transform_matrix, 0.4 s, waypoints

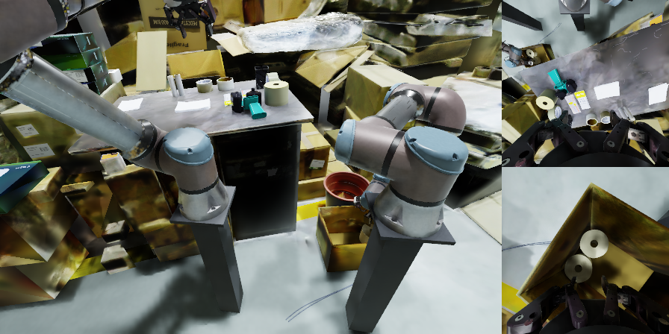R 395 -395 198, 5 -6 -100, -71 70 -8, 55. L 370 341 1080, 46 0 -89, 2 100 0, 88. Camera -475 19 1159, 79 17 -58, 16 -98 -8
right matrix: -0.701 -0.711 0.047 0.395 -0.713 0.698 -0.064 -0.395 0.013 -0.079 -0.997 0.198; gripper: 0.055
left matrix: -0.887 0.015 0.462 0.370 0.014 1.000 -0.005 0.341 -0.462 0.002 -0.887 1.080; gripper: 0.088

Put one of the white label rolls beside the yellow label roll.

right matrix: -0.701 -0.711 0.048 0.396 -0.713 0.698 -0.065 -0.400 0.013 -0.080 -0.997 0.150
